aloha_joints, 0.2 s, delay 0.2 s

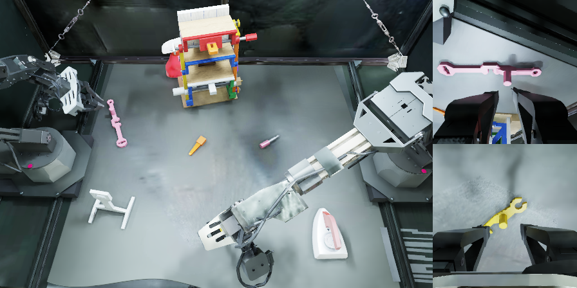R joints 28 32 -9 -17 67 -83, -176 -9 57, 22 13 -97, -47 88 1, 38. L joints 89 -29 69 -39 44 -87, 175 361 75, 19 -47 -86, 93 38 0, 15. Camera -428 0 810, 54 2 -84, 2 -100 -1
[1.546, -0.509, 1.205, -0.688, 0.766, -1.522, 0.25, 0.484, 0.556, -0.163, -0.292, 1.168, -1.446, 0.62]

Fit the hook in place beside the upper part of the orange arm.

[1.546, -0.509, 1.205, -0.688, 0.766, -1.522, 0.26, 0.468, 0.604, -0.147, -0.305, 1.126, -1.434, 0.63]
